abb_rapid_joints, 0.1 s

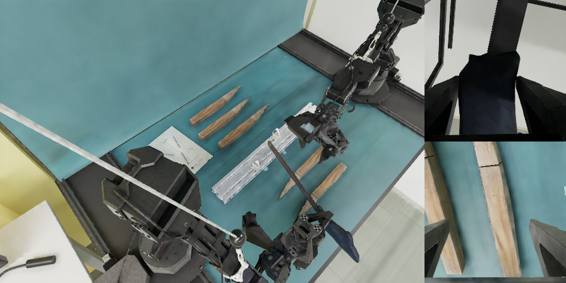R joints 8 18 4 7 57 15, -83 -8 103, -12 18 -98, 97 -17 -15, 65. L joints -71 -1 54 -76 -76 -66, -226 182 194, -1 -100 -5, 20 -5 98, 45. Camera -211 496 792, 42 -37 -83, -66 -75 0
T_ROB_R: MoveAbsJ [7.7,17.7,3.6,6.5,57.4,15.4], vmax, fine, tool0;
T_ROB_R: g_MoveTo 65.0;
T_ROB_L: MoveAbsJ [-70.6,-0.8,53.8,-75.8,-75.8,-65.7], vmax, fine, tool0;
T_ROB_L: g_MoveTo 45.4;

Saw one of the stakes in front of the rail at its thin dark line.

T_ROB_R: MoveAbsJ [9.0,21.3,-1.5,4.2,63.5,13.3], vmax, fine, tool0;
T_ROB_R: g_MoveTo 65.6;
T_ROB_L: g_MoveTo 0.2;
